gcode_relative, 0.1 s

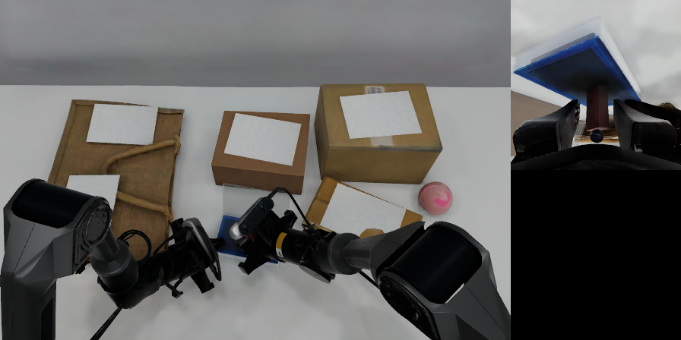R 341 42 45, 44 56 -70, -78 63 1, 38. L 328 104 29, 56 -59 -57, 82 46 33, 0. Camera 1 7 868, 51 3 -86, 2 -100 -2

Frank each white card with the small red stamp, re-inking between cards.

T1 G91 G1 X1.3 Y-1.6 Z0.1 A0.0 B0.0 C-0.3 S37.9
T2 G91 G1 X0.9 Y-0.4 Z1.0 A-0.2 B-0.3 C0.0 S0.0
